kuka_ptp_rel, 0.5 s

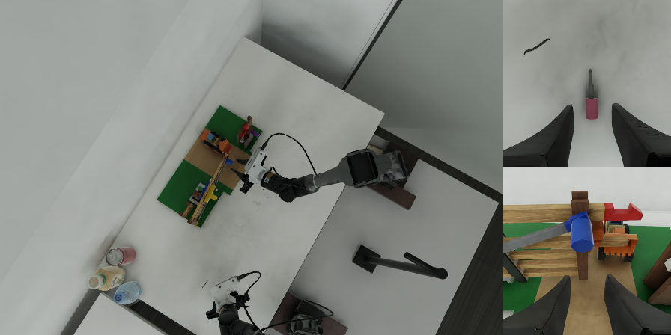R joints 44 119 -66 72 -38 -44, 448 -47 73, 88 1 -48, 0 -100 -1, 30. L joints 21 90 -39 -24 38 74, 258 345 29, 20 -15 -97, -58 -82 1, 34. Camera 291 131 1440, 8 -14 -99, -86 -50 0

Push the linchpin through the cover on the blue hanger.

R: GRIP(30.0)
L: PTP_REL {A1 -0.39, A2 2.04, A3 0.90, A4 -1.75, A5 -2.75, A6 1.83}
L: GRIP(35.3)
